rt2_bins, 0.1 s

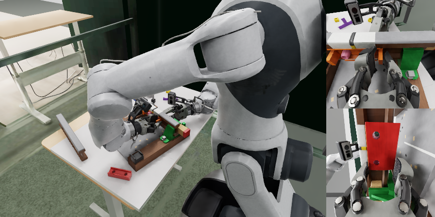R 298 24 81, 52 85 -3, 1 -4 -100, 53. L 297 78 92, -25 -94 -25, -97 25 0, 15. Camera -114 660 698, 44 -67 -60, -83 -55 0

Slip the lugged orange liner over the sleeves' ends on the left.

0 128 128 128 128 128 128 229 129 132 129 127 128 128 226
